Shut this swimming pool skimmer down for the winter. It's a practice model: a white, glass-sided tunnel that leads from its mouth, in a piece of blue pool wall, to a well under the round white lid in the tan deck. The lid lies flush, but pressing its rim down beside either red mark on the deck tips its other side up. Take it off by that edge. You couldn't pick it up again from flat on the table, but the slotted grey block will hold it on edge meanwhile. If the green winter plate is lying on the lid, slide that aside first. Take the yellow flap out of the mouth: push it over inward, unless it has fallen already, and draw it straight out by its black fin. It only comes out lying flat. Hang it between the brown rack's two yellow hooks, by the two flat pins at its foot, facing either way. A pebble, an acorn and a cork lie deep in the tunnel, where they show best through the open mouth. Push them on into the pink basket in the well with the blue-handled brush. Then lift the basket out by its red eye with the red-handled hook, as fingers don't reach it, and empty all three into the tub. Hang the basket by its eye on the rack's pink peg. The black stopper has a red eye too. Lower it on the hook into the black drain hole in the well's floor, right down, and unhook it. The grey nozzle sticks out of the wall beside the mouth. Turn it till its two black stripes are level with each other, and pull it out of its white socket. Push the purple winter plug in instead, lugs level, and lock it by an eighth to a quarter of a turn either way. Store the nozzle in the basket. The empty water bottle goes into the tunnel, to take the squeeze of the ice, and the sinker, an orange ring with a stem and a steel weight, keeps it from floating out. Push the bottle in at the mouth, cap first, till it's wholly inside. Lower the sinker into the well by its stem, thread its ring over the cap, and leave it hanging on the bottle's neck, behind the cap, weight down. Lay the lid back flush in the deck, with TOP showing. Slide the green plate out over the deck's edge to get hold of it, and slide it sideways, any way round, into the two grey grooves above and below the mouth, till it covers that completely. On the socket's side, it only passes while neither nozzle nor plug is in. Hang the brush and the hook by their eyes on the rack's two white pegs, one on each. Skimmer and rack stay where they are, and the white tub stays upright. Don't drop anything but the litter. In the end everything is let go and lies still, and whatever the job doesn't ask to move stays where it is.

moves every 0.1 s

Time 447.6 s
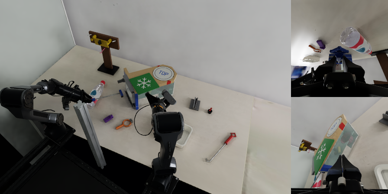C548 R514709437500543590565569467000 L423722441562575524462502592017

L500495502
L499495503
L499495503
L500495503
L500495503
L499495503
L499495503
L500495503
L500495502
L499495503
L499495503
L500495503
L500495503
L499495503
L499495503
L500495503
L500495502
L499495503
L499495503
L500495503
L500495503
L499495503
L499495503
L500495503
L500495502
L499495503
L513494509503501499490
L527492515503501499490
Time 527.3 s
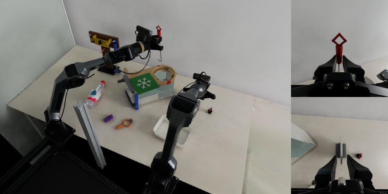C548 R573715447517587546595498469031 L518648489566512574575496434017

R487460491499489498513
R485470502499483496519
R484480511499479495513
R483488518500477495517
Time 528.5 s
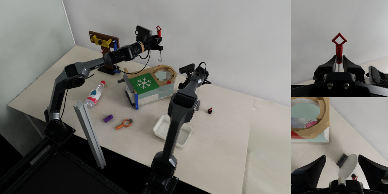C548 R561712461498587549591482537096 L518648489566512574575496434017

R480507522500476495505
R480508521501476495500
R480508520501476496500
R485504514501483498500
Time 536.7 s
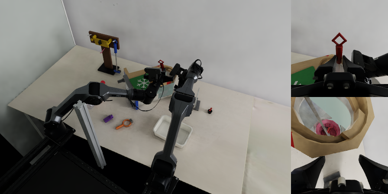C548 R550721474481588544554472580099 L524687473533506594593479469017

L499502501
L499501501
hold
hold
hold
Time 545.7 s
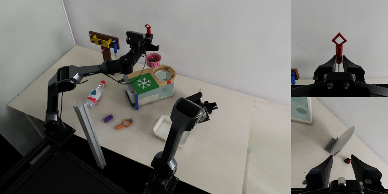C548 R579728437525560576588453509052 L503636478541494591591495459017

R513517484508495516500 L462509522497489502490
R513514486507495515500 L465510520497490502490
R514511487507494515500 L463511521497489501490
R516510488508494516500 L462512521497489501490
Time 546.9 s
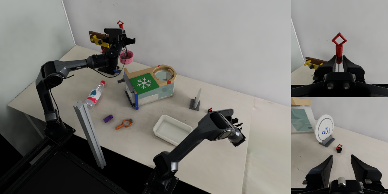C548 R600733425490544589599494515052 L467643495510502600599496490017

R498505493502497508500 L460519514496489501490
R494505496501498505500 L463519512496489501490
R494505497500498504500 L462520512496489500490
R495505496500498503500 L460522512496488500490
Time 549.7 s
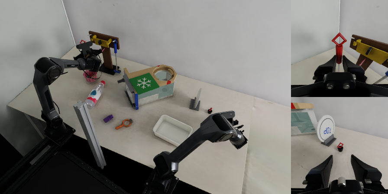C548 R599735424485542589599499517052 L407685510454525585588498548017

L497519500
L497514500
L497509500
L497508500500499503490
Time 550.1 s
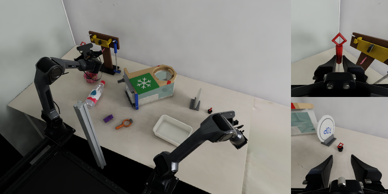C548 R599735424485542589599499517052 L407687510454525585588497548017

L501509501
L504511503
L506511504499499503490
L507509504
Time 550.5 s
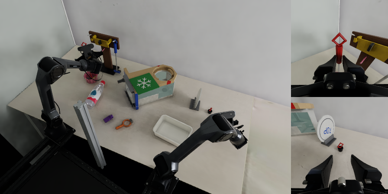C548 R599735424485542589599499517052 L408689511454525585588498548017

L508507504
L509507504
L509504504
L510501504
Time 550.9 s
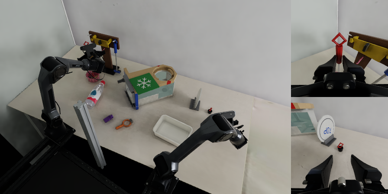C548 R599735424485542589599499517052 L411688513455524586588497547017

L509495503
L507492502
L503494501499498502490
L501495500499498503490
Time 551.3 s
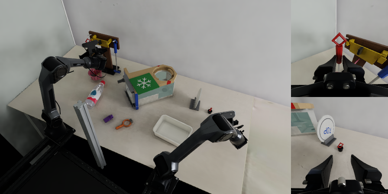C548 R599735424485542589599499517052 L414685515455524586588497547017

L500496499499498502490
L500495498499499502490
L500495498
L500494498
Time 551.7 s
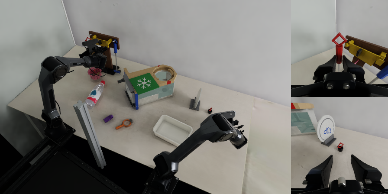C548 R599735424485542589599499517052 L414683515454525585588498547017

L500493499
L500493499
L500496498
L499499498
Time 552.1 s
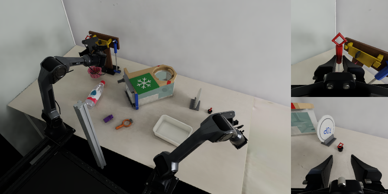C548 R599735424485542589599499517052 L414680515455525586588498547017

L499501498
L499501498
L499501498
L499501498
L499501498
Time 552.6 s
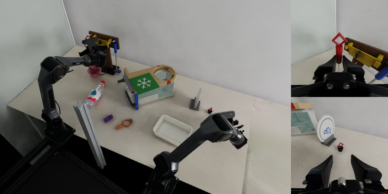C548 R599735424485542589599499517052 L414680515454524585588499548017

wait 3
L500502500
hold
hold
L494504498
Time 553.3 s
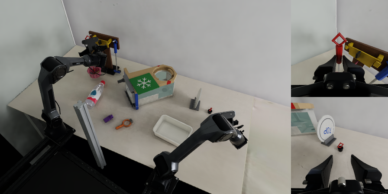C548 R599735424485542589599499517052 L414680515454524585588499548017

L489507495
L485509493499499500490
L484508493
L484506494
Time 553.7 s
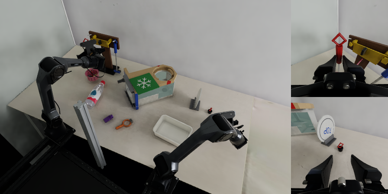C548 R599735424485542589599499517052 L410683512452526584587501549017

L484506494500501499490
L490508497
L495510500
L499508501
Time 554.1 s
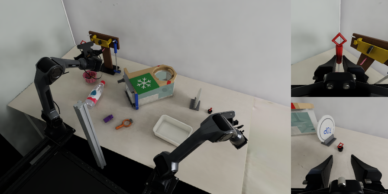C548 R599735424485542589599499517052 L407686510452526584587500549017

L500508502
L500509502
L500510502
L500513502
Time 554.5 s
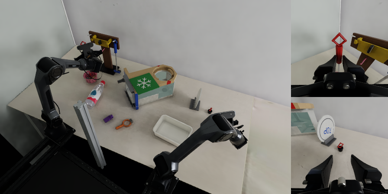C548 R599735424485542589599499517052 L407687510452526584587499549017

L500514502
L500513502
L500510502
L500508502
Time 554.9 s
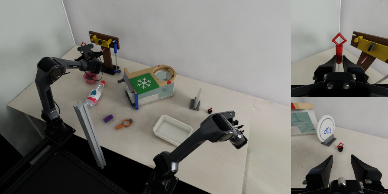C548 R599735424485542589599499517052 L407688510453525584587499549017

L500508502
L500508502
L499507501
L499506501
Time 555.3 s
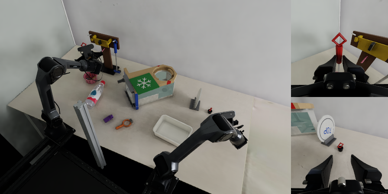C548 R599735424485542589599499517052 L407689510453525585587499549017

L499505501
L500505501
L500505501
L500505501
L500505501
L500505501
L499504501
L499503500
hold
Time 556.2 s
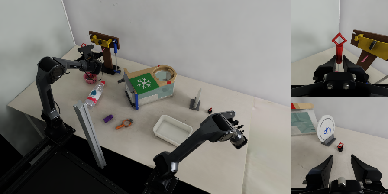C548 R599735424485542589599499517052 L407690510453526585587499549017

hold
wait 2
L503502502
L506503503
L508503504
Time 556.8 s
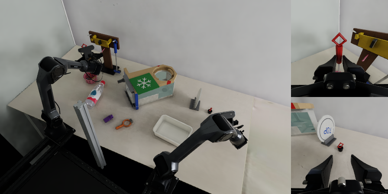C548 R599735424485542589599499517052 L407692511453526584587501549017

L510501505
L511499505
L512499504
L513499504
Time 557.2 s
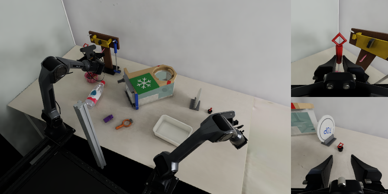C548 R599735424485542589599499517052 L409692513453525585588500548017

L513499504
L508498502
L504498500
L502498499
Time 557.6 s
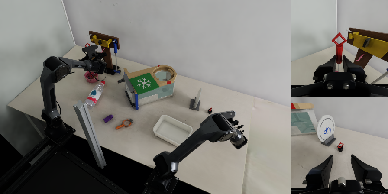C548 R599735424485542589599499517052 L412692514454526585588500548017

L502497499
L504492500
L505486501
L505478500
L505472500
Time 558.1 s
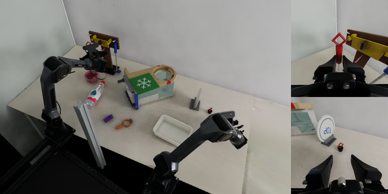C548 R599735424485542589599499517052 L413690515454526585588500548017

L504466499
L503461498
L501471497
L500482496
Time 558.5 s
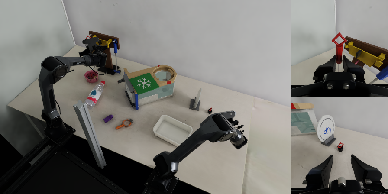C548 R599735424485542589599499517052 L414681515454526585588501548017

L500491496
L500493497
L501492497
L501492497
L500492497
L500493497
L500493497
L500492497
L500493497
L500493497
L500492497
L500493497
L500493497
L500493497
L500493497
L500493497
L501493497
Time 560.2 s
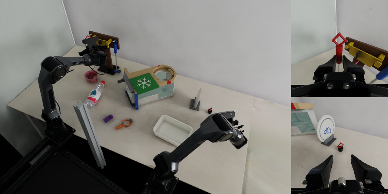C548 R599735424485542589599499517052 L414680515453526584587500548017

L501495498
L500497499
hold
hold
R497506513500499500500
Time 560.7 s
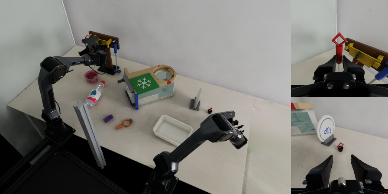C548 R599735424485542589599499517052 L414679515453526584587500549017

R494511524
R494513531500498499500
R496509528
R499506524
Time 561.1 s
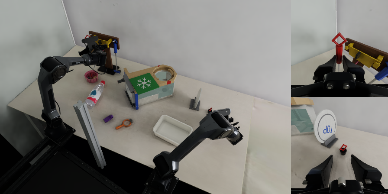C548 R595739431482543589598501520052 L414679514453526584587500549017

R501505520
R503504519
R503503515
R503502513
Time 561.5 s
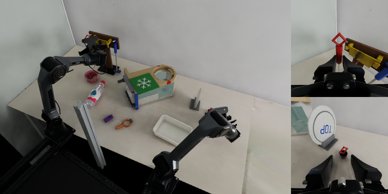C548 R594741435482543589598501520052 L414679514453526584587500549017

R502502513
R502502513
R502502513
R502502512
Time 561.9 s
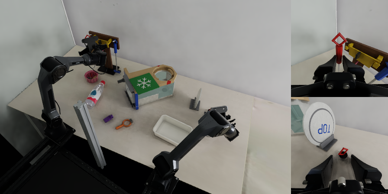C548 R594743438483543589598501519052 L414679514453526584587500549017

R503501511
R503499508
R503498506
R504498505
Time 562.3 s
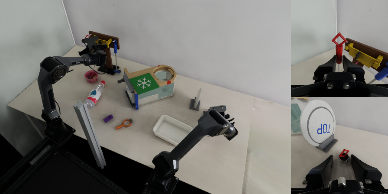C548 R594743439482543589598501519052 L414679514453526584587500549017

R504498505
R504498505501500498460
R504498505501500498460
R503498504501500499465
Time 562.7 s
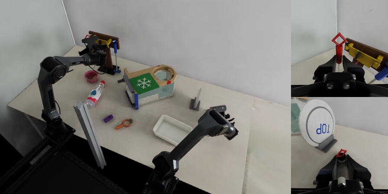C548 R594743439482543589598500519025 L414679514453526584587500549017

R502497504501500499477
R502498504501501499477
R502498504501500499477
R502498504
R502498504
R502498503
R502498503
R502498503
R502497503
R502497503
R502498503
R502498503
R502498503
R502498503
R502498503
R501498503
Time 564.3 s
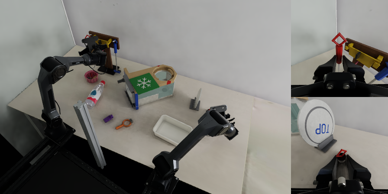C548 R595743440482542589598500519025 L414679514453526584587500549017

R501498502
R500498502
R500498502
R500498502
R500498502
R500498502
R500498502
R500498502
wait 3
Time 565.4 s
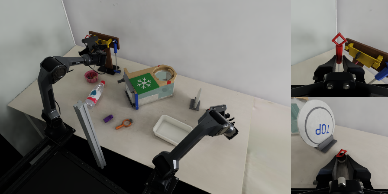C548 R594743440482542589598500520025 L414679514453526584587500549017

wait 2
R500484500 L503486500502504500490
R498468499 L506471500503507500490
R491458500 L511472500504511500490
R483458500501498500490 L516478501505514501490
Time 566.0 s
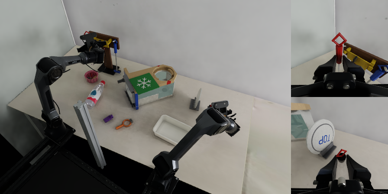C548 R594732441484541590598498518025 L415671514458523588590497544017

R478462499 L519486501505516501490
R482475499500497501490 L516494501503513501490
R479476500501497501490 L516497500503513500490
R474473500501496501490 L517497499503514500490
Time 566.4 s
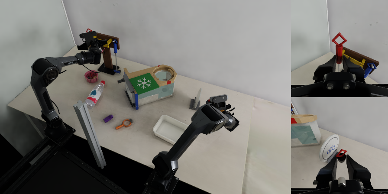C548 R589722442482539590598498520025 L419667514471519594595495531017

R470468500502496501490 L518497498504515500490
R476474500502496501490 L515498499503512500490
R473477503501496501490 L514499499502512500490
R469478504501495501490 L515499499502513500490
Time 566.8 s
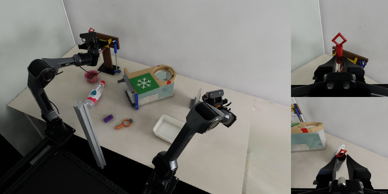C548 R582713443479537591597497523025 L424666513484516597598494517017

R465475505501495501490 L518498498503515500490
R473481504501496501490 L513499498502512500490
R471485506500496501490 L514499498502512500490
R466487509500496502490 L515499497502513500490
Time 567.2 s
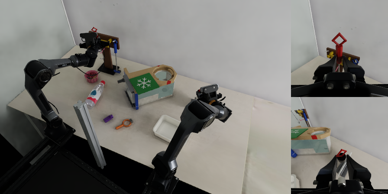C548 R572706445474535590596497529025 L429664513497512599600492504017

R462485511500496502490 L517499496502515500490
R471489509500497501490 L514500497501512500490
R472491509500497501490 L514500496501512500490
R470492511500497501490 L516499495501513500490
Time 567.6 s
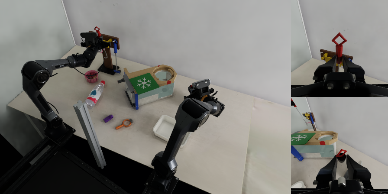C548 R561701449469534589594498534025 L434662511511509599599491490017

R465491513500497501490 L518498494501515500490
R471493510 L514500495500512500490
R471494510500497501490 L515499494499512501490
R469494511500497501490 L517497493499513501490
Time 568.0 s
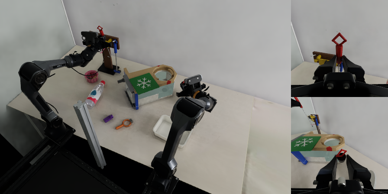C548 R550698453464533587592498539025 L439659510525508597597491476017

R464494513500496501490 L519496491500514501490
R472495510 L515497493500511501490
R471496510500498501490 L516494491500511501490
R469496511500498501490 L519491490499512501490
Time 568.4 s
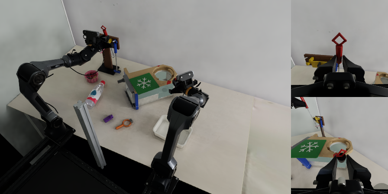C548 R539696458460532586590498543025 L445657507537508592593492463017

R465495513500497501490 L522488488499514501490
R471496509 L517490491499511501490
R471497510500497500490 L519489488499511501490
R469496511500497500490 L523487484498512502490
